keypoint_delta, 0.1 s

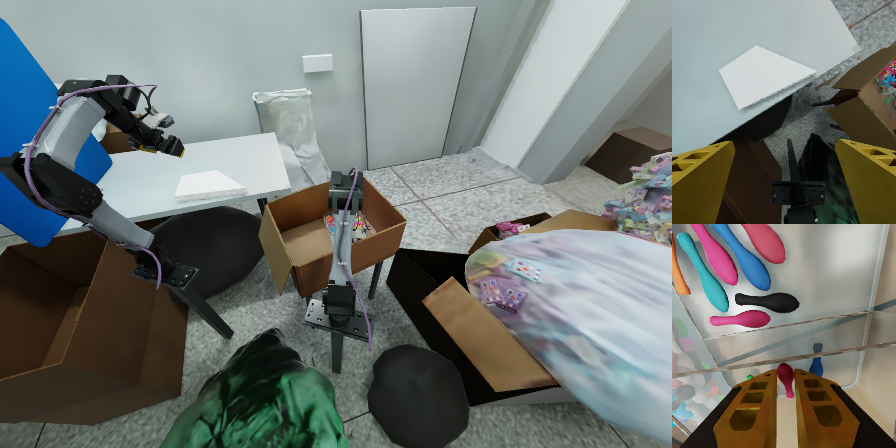R 47 854 643, 5 100 -1, 11 -1 -99, 12. L -566 416 709, 9 89 44, 97 1 -24, 93. Camera 715, 0 74 68, 100 -1 0

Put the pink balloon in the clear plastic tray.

R501500499505500494504499504 L500500500
